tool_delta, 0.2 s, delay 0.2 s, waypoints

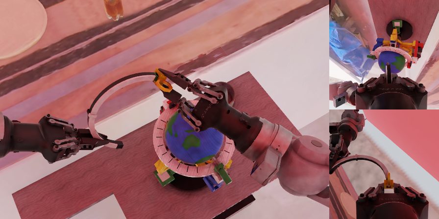R -7 521 331, -84 -20 50, 44 -78 43, 22. L -119 623 254, 81 56 19, -39 26 88, 12. Camera 882, 0 89 46, 100 0 0

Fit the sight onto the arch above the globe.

R507501504500502501478 L500500500500500501488
